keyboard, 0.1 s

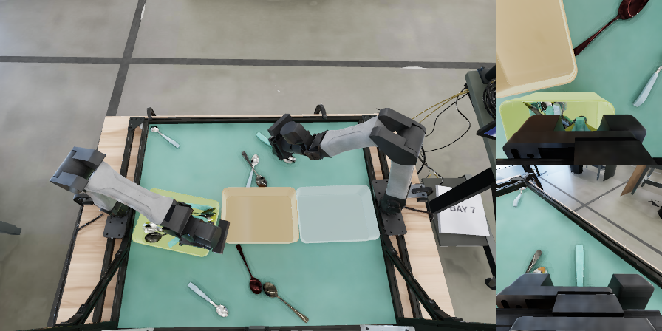R 107 1005 533, -52 68 52, 70 -1 71, 36. L -190 962 193, 16 99 -1, -21 2 -98, 17. Camera 1019, -1 91 42, 100 1 0

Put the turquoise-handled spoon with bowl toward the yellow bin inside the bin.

R> x1 L> f3 w1 x17
